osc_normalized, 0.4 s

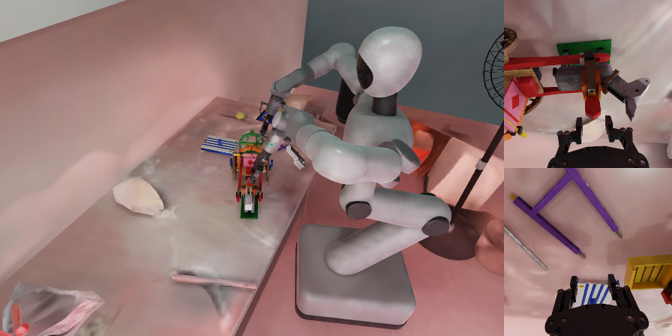R 444 -317 102, 30 -2 -95, 1 100 -2, 44. L 442 95 205, 42 3 -91, -6 100 1, 34. Camera 349 975 1016, 8 -74 -66, -99 -11 0

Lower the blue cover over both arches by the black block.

[-0.117, -0.265, -0.019, -0.016, -0.055, -0.082, -0.27, 0.000, 0.000, 0.000, 0.000, 0.000, 0.000, 0.04]
